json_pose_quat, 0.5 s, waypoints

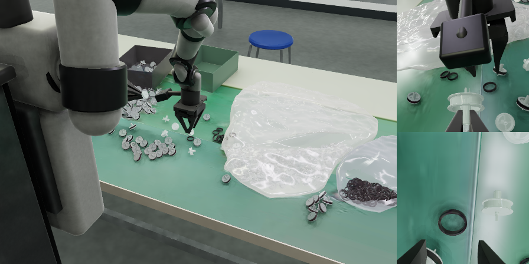R 463 -70 44, -1 1 -100, 100 0 -1, 33. L 459 98 119, 13 -98 -12, -97 -10 -24, 4. Camera -441 -506 692, 76 34 -55, 41 -91 0
{"right": {"position": [0.463, -0.070, 0.044], "rotation": [0.009, -0.707, -0.708, -0.001], "gripper": 0.033}, "left": {"position": [0.459, 0.098, 0.119], "rotation": [0.374, 0.499, -0.557, 0.548], "gripper": 0.004}}

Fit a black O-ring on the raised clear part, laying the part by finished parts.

{"right": {"position": [0.461, -0.068, 0.011], "rotation": [0.009, -0.706, -0.708, -0.003]}, "left": {"gripper": 0.000}}
